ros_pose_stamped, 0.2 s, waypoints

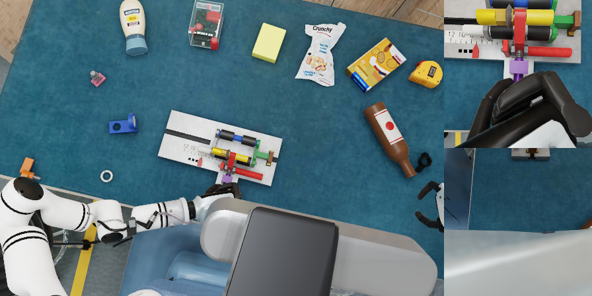R 335 -420 191, 4 57 -82, 100 -6 1, 27, tips -31 81 134, -35 122 134, -30 80 72, -46 83 67, -64 89 60. L 302 16 57, 48 -1 -88, -2 -100 0, 13, tips 33 86 131, 38 115 129, 32 81 71, 49 85 65, 65 90 57. Camera 194 1 1125, 19 4 -98, 20 -98 0
right_pose: {position: {x: 0.3355, y: -0.4205, z: 0.1915}, orientation: {x: -0.694, y: -0.654, z: -0.223, w: 0.204}}
right_gripper: {position: 0.0266}
right_thumb: {thumb_x: -0.0306, thumb_y: 0.0807, thumb_z: 0.1343}
right_index: {index_x: -0.0351, index_y: 0.1216, index_z: 0.1336}
right_middle: {middle_x: -0.0295, middle_y: 0.0800, middle_z: 0.0722}
right_ring: {ring_x: -0.0464, ring_y: 0.0834, ring_z: 0.0665}
right_little: {little_x: -0.0637, little_y: 0.0889, little_z: 0.0600}
left_pose: {position: {x: 0.3018, y: 0.0160, z: 0.0573}, orientation: {x: 0.969, y: -0.009, z: 0.246, w: 0.001}}
left_gripper: {position: 0.0128}
left_thumb: {thumb_x: 0.0329, thumb_y: 0.0859, thumb_z: 0.1308}
left_index: {index_x: 0.0381, index_y: 0.1149, index_z: 0.1293}
left_middle: {middle_x: 0.0320, middle_y: 0.0805, middle_z: 0.0713}
left_ring: {ring_x: 0.0492, ring_y: 0.0854, ring_z: 0.0653}
left_little: {little_x: 0.0654, little_y: 0.0900, little_z: 0.0573}

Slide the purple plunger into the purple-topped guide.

right_pose: {position: {x: 0.3354, y: -0.4205, z: 0.1914}, orientation: {x: -0.694, y: -0.654, z: -0.223, w: 0.204}}
right_gripper: {position: 0.0303}
right_thumb: {thumb_x: -0.0305, thumb_y: 0.0816, thumb_z: 0.1340}
right_index: {index_x: -0.0350, index_y: 0.1208, index_z: 0.1333}
left_pose: {position: {x: 0.3027, y: 0.0161, z: 0.0572}, orientation: {x: 0.969, y: -0.009, z: 0.247, w: 0.001}}
left_gripper: {position: 0.0281}
left_thumb: {thumb_x: 0.0329, thumb_y: 0.0858, thumb_z: 0.1309}
left_index: {index_x: 0.0380, index_y: 0.1143, index_z: 0.1291}
left_ring: {ring_x: 0.0491, ring_y: 0.0854, ring_z: 0.0652}
